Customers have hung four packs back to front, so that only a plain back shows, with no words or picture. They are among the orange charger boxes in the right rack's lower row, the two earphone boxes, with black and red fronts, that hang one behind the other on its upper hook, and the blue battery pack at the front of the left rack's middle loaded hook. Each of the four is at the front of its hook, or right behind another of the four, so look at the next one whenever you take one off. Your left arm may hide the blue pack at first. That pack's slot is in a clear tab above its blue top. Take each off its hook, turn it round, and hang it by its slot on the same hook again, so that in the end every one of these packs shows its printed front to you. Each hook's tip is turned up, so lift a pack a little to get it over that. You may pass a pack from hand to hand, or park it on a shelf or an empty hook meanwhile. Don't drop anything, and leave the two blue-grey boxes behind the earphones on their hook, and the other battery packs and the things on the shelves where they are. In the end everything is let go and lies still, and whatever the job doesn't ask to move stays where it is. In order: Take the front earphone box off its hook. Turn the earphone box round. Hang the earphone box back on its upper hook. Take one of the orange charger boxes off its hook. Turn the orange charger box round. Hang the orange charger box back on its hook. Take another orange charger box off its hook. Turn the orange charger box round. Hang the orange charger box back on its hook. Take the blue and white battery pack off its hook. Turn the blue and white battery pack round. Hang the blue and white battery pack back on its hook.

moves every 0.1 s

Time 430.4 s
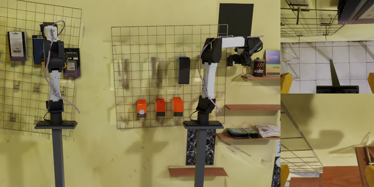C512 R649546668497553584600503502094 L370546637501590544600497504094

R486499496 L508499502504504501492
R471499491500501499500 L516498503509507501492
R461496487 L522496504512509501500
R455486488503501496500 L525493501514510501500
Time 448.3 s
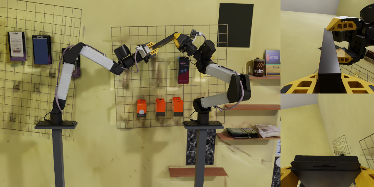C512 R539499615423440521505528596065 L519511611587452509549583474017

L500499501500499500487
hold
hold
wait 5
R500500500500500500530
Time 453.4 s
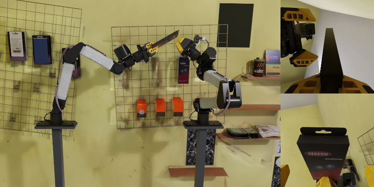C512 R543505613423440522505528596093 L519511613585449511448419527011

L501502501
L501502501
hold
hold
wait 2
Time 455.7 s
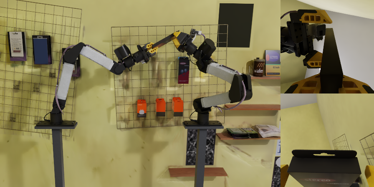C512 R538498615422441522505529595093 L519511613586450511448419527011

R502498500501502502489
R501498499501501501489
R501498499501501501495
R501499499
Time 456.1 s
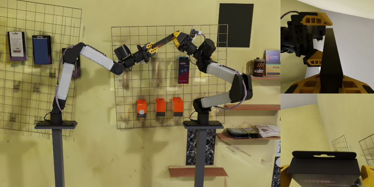C512 R538498615423441523506529596083 L519511613586450511448419527011

hold
hold
R501500499500499500471
R500500499500499500471
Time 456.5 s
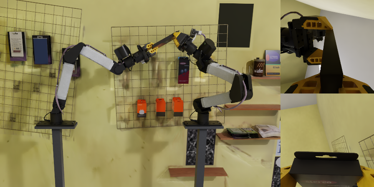C512 R539497615423440523506528596066 L519511613586450512448419527011

R500500499500499500487
R500500498500499500490
R500500499500500500490
R500500499500500500490
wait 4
L499500499500501500540
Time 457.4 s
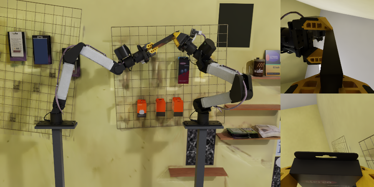C512 R538498615423440523506528596065 L519511613586449511448419527019

L499500499500501500540
L500500500499500501538
L500500501499500500517
L499500501499499500508
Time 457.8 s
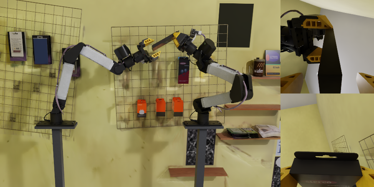C512 R538498615423441523506529596065 L519511612586449510449419527065

hold
hold
L499499502
R504497500 L486507501499499500521
R508495501 L474514499499500500521
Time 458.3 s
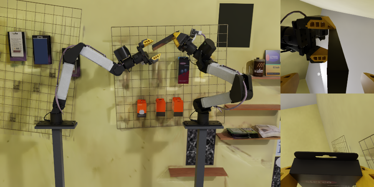C512 R539497615424440523507528596065 L518516612587452511451418528081

R510494500 L463515497500500499510
R507497499498501498490 L456505495500500497500
R504501499495503496490 L453501496501500496500
R505501498497506496490 L454503498501499496500
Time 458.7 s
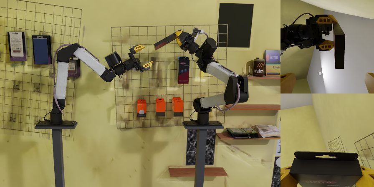C512 R542497616423442528510532594065 L506523610587452511451417528086

R505497497501506498490 L469500500501499497500
R509499502501512497490 L484496501
R512505509498518495490 L492490501501500497500
R516509511497522494490 L492488501501500496500
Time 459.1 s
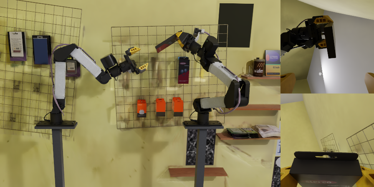C512 R544499616423449539522536591065 L502525610587452511451417528086

R519510512499525494490 L492488501501500496500
R520514516499525494490 L493489501500500497500
R520519520498525493490 L494491501
R519523522496524492490 L496493500
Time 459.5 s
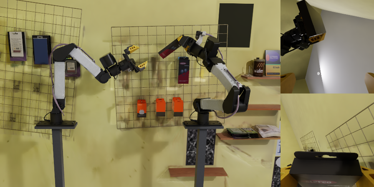C512 R549506622431459559545539580065 L500523610586450512449419528086

R518525522495523491490 L499497500
R517527521494521490490
R517529522494520489490
R516529522494519488490
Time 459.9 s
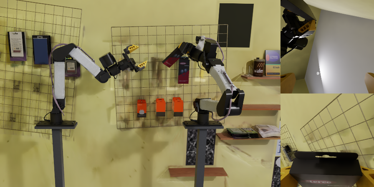C512 R554517629441473576565541564065 L500522610586450512449419528086

R515531522493518488490
R514532523492518487490
R514532524491519486490
R514532526490520485490
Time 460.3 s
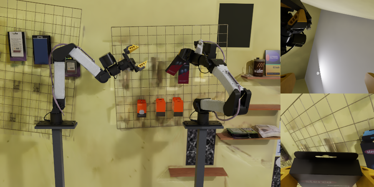C512 R556527633445488583575538555065 L500522610586450512449419528086

R520532532489525483490
R527531536489531482490
R527527532489530482490
R520520524490523483490
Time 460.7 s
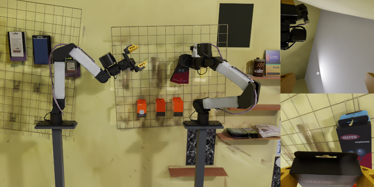C512 R561538641464509593591527532065 L500522610586450512449419528086

R517516520490521483490
R513513517490518483490
R509510515490516484490
R508504513491516485490
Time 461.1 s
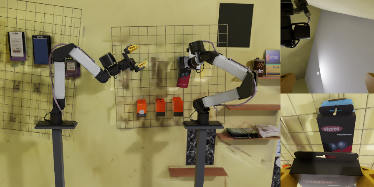C512 R564544645483527595598509515065 L500522610586450512449419528086

R507501510491515485490
R505495515495512491490
R504492520499509498490
R503493520501505501490
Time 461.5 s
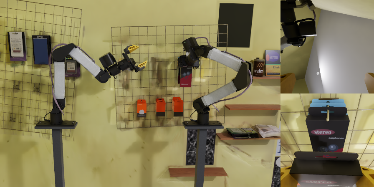C512 R566542649497533594600500503065 L500522610586450512449419528086

R499496516
R495500512498497498490
R493500511498496498490
R493498511498497499490
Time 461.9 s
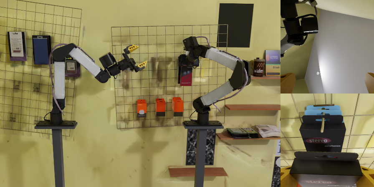C512 R567541652499533594600499502065 L500522610586450512449419528086

R494496511
R495496511
R495497511
R495498508
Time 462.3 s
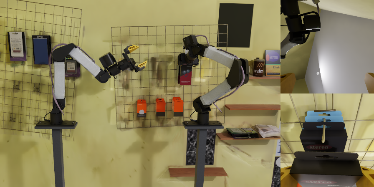C512 R566540655499534594600499502065 L500522610586450512449419528086

R495499506
R496499504
R497499504
R497499504
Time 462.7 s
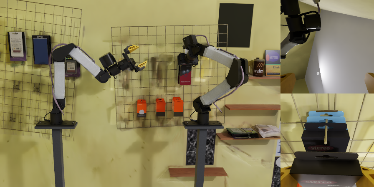C512 R566540655498534594600499503065 L500522610586450512449419528086

R497499504
R498500503
R499500502
hold
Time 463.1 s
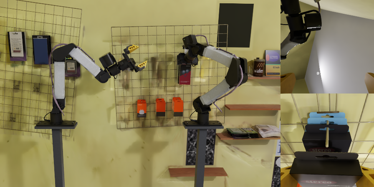C512 R565540656497534594600499503065 L500522610586450512449419528086

hold
hold
R500500503
R500499506
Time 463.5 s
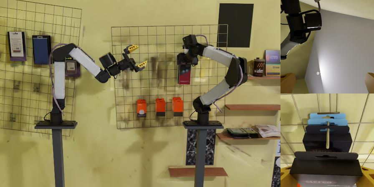C512 R565540657497534594600500503065 L500522610586450512449419528086

R500500508
R499501507
R498499506
R498497505
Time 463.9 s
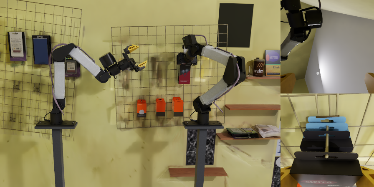C512 R565540659498535594600499503065 L500522610586450512449419528086

R499495506
R499495504
R499499505
R499501505
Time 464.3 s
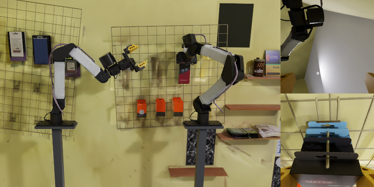C512 R565539661497535594600499503065 L500522610586450511449419528086

R500503507
R500504505
R499504503
R500504500
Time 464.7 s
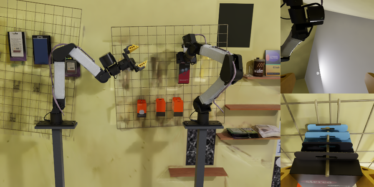C512 R565539663497535594600499503065 L500522610586450511449419528086

R500504500
R500504500
R500504500
R500504500
R500504499
R500504499
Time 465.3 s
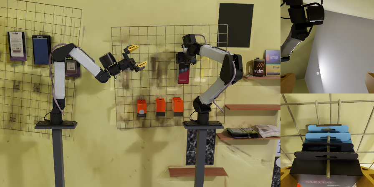C512 R565539663497534594600500504065 L500522610586450511449419528086

R500505500
R500505500
R500503500
R500502499
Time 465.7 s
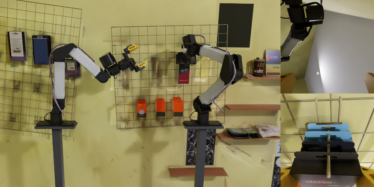C512 R565540663497535594600499504065 L500522610586450511449419528086

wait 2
R500504500
R500506500
R500505500500500500527
R500502500501500500527
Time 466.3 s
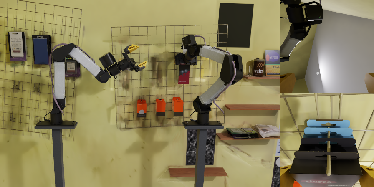C512 R565541663497535594600499504082 L500522610586450511449419528086

R500501500500500500516
hold
hold
hold
R500499489
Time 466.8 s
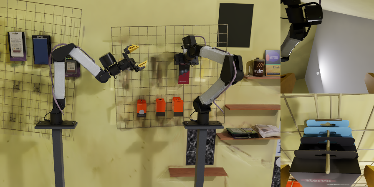C512 R565541663497535594600499504091 L500522610586450512449419528086

R501498478
R502495470
R505489467503503502500
R507484472504505503500
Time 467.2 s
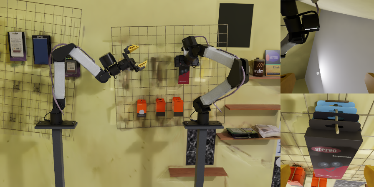C512 R564543652493538592599495509091 L500522610586450512449419528086

R509479477505506504500
R510493492502509505500
R509510504498511504500
R506522510495510502500
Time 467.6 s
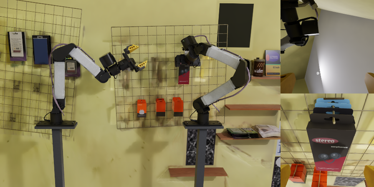C512 R565543649496538592600497505091 L500522610586450512449419528086

R502537509492508500500
R498543507491505500500
R497542504491504501500
R496541501492504501500
